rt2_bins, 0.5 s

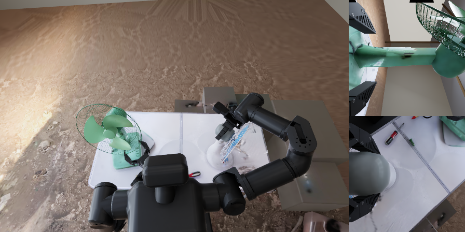R 393 -337 258, 8 18 -98, 70 -71 -7, 85. L 440 229 124, 78 61 9, 62 -79 0, 108. Camera -150 -30 1304, 55 -3 -83, -9 -100 -2

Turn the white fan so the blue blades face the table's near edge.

0 136 117 128 128 127 60 151 128 128 128 128 128 128 1
